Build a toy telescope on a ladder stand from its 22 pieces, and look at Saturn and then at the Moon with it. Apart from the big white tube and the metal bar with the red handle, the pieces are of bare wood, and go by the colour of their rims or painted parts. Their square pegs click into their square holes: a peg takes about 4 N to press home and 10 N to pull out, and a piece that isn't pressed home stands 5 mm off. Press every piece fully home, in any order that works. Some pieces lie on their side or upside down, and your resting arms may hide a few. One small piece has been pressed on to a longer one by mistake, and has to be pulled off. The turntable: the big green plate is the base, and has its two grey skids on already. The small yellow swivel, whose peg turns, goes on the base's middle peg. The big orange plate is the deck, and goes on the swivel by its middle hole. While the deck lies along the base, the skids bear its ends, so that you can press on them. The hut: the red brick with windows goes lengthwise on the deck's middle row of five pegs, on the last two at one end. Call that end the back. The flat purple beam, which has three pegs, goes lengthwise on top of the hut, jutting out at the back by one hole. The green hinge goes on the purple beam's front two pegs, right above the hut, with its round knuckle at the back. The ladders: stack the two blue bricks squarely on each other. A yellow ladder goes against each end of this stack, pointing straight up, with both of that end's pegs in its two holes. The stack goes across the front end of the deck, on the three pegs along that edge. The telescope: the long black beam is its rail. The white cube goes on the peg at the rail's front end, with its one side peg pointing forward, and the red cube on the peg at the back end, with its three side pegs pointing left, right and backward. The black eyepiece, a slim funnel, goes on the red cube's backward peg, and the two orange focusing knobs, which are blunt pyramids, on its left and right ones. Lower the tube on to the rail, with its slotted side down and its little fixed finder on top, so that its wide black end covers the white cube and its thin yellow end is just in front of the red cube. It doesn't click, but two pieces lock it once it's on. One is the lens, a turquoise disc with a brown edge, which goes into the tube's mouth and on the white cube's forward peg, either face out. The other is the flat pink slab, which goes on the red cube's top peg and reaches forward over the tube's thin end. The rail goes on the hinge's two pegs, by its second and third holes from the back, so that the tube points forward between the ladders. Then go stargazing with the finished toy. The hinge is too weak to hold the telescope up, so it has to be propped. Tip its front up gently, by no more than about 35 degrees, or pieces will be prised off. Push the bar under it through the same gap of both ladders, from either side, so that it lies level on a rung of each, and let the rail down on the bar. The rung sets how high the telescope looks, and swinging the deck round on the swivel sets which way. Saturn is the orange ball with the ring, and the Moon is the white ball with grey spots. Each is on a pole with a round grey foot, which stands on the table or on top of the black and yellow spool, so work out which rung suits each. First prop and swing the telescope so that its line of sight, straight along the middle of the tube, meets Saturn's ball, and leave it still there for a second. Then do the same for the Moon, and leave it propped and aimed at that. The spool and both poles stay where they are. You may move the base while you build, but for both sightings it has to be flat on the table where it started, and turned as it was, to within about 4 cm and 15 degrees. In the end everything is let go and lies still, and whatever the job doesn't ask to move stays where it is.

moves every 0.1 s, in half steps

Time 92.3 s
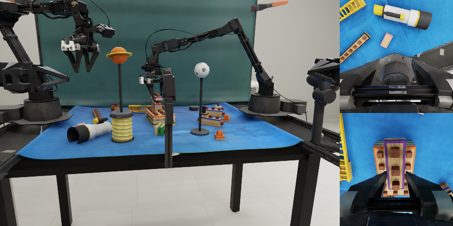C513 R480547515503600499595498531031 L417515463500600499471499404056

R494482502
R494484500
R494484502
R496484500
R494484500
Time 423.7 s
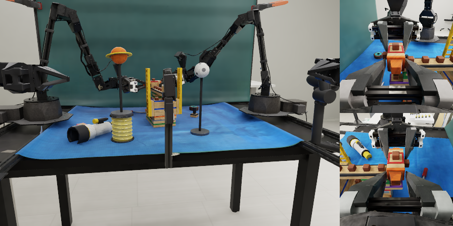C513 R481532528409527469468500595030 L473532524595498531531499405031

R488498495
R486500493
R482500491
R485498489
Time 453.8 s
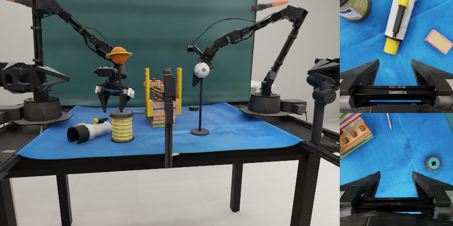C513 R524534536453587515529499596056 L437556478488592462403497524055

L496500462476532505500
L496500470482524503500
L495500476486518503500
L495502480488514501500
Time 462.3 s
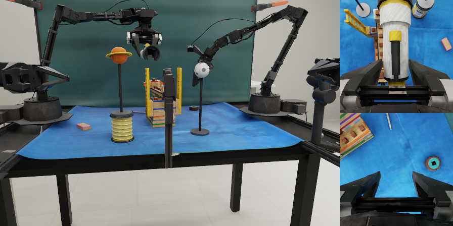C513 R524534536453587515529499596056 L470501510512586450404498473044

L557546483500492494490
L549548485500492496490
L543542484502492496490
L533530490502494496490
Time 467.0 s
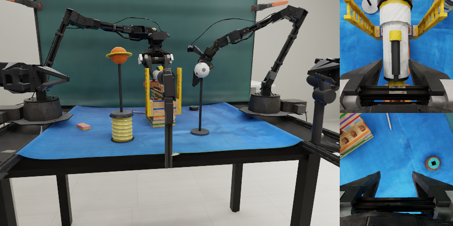C513 R524534536453587515529499596056 L483523506516586452404501470044

hold
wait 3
L498504500
L498510502498498502490
L498512500
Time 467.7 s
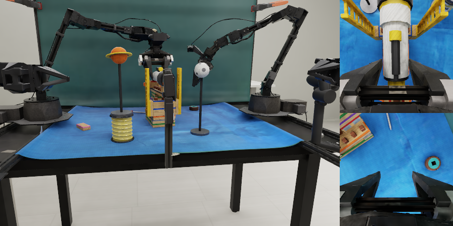C513 R524534536453587515529499596056 L482524506515586451404500471044

L500514500
L500514502
L500512502
L500512502
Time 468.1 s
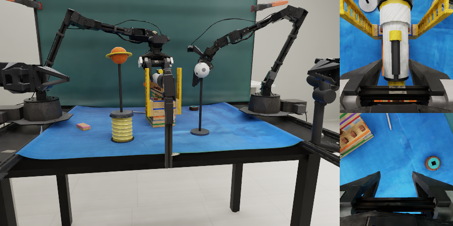C513 R524534536453587515529499596056 L482526505514586451405499470044

L500516502
L502518500
L502522500
L500516502
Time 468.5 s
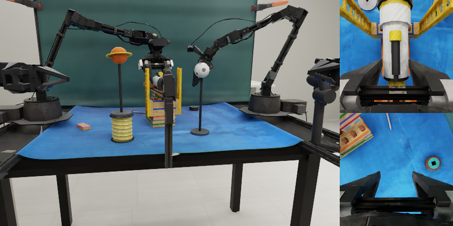C513 R524534536453587515529499596056 L482529506515586451405499470044

L500516500
L500514500
L500514500
L500514502
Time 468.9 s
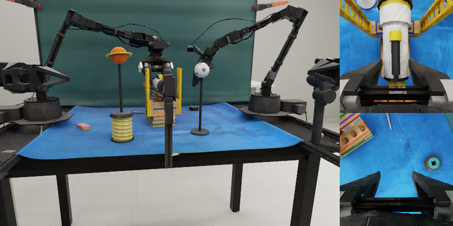C513 R524534536453587515529499596056 L482532506515586451405499470044

L500516500
L500514500
L500510500
hold
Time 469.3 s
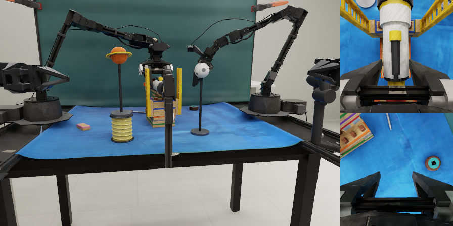C513 R524534536453587515529499596056 L482533506515586451405499470044

hold
hold
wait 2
L500500500500500498514
L500502500500500500513
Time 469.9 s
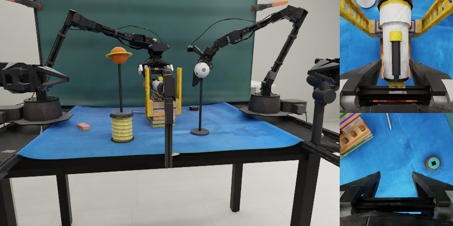C513 R524534536453587515529499596056 L482534506515586451405499470050

L500500500502500500509
hold
hold
hold
hold
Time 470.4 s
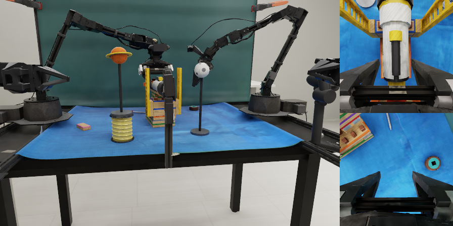C513 R524534536453587515529499596056 L482534506515586451405499470055

L497478512
L495460522
L490436535502498500500
L483424547502496502500
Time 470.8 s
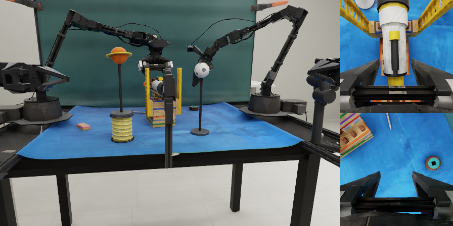C513 R524534536453587515529499596056 L481528507513586451404498471055

L486442541
L474444537506490504500
L460438530511486511500
L456430528511486511500
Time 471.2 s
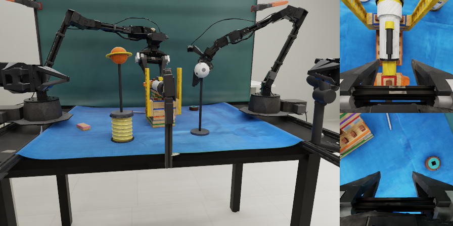C513 R524534536453587515529499596056 L476521512509588453406491466055

R490490497504490496500 L445442509516482509500
R478480495508480492500 L434460490517478511500
R476480495510478493500 L441472481515482511500
R472478490510476493500 L440490471516486509500
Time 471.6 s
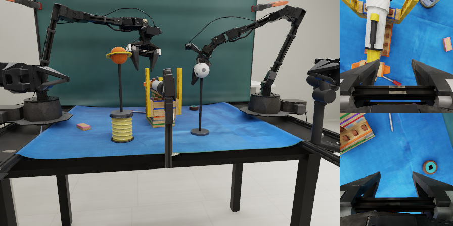C513 R522531537455588515519493598056 L466516511506592462412487455055

R469476488511472491500 L436504460516486509500
R471476488509474490500 L442506463514488509500
R471478486509476490500 L442512467514488507500
R471476486510474493500 L436518466516488507500
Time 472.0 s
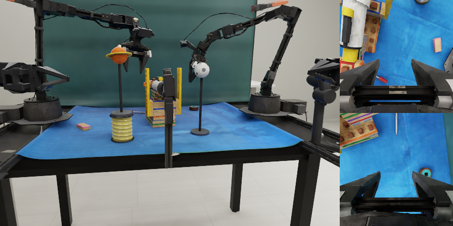C513 R517527535458590514504486599056 L455518504503595470416486447055

R471478486510474493500 L436520468516490507500
R473478486510474493500 L438526466514492505500
R473476486511474491500 L438534466514490505500
R475476487511474491500 L438538466514490505500
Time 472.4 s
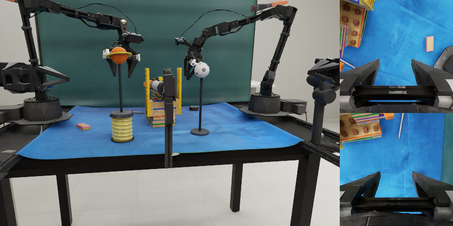C513 R513524534461591513487480597056 L444522497502598478420488441055

R473478484511474491500 L440542467514492505500
R473478484508474492500 L442548465514494505500
R473478484508474492500 L444548465514494505500
R473476482508474492500 L446552465512494505500
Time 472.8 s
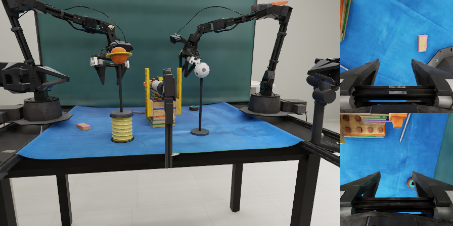C513 R509521532464592513471476593056 L433530490500599486424491436055

R473478480511472491500 L448556467512494503500
R477480483511474491500 L458550472510496503500
R477478483511474491500 L460552472510498503500
R475478481511472491500 L456558469510498503500
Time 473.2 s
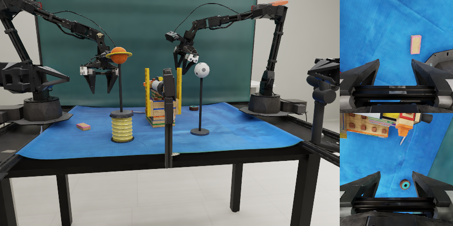C513 R505518530468594513455472585056 L425539484500600492426494433055

R477480481508476492500 L461550474508498500500
R479480481508476492500 L462552472508498500500
R479482481508474492500 L460558470508498500500
R479482481508474492500 L460558470508500500500
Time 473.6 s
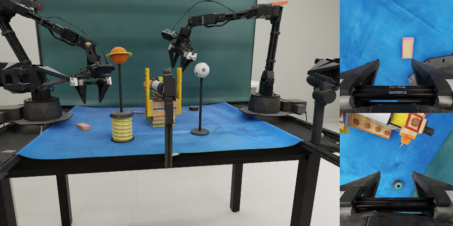C513 R502515528471595514441471575056 L417547479501600496427498432055

R477482477509472490500 L460558470506500500500
R477480477511470491500 L458560470506500500500
R481484479508476492500 L463548476
R479482477508472492500 L481528489
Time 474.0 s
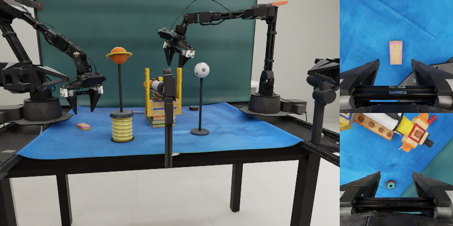C513 R498513525474596514428471563056 L411555473501600498427500431055

R477482473511468491500 L492514500
R476484471511462487500 L498510504
R474486466513462487500 L498508504
R476488469511462487500 L498506504
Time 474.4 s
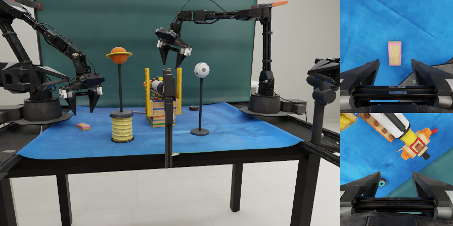C513 R494512521479597516413474543056 L411556473502600498427500431055

R476490467511462487500 L498506502
R478496467511462487500 L498506502
R478498465513462487500 L498504502
R478502465513462487500
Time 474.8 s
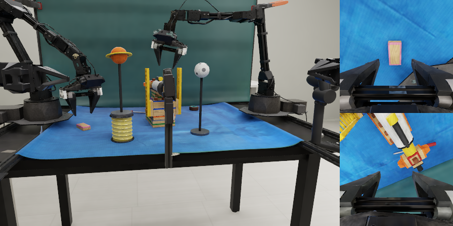C513 R490512517484597519404481519056 L410557473501600499427500431055

R480504463511462487500
R480506463509462486500
R480508463509460486500
R482510465511462487500
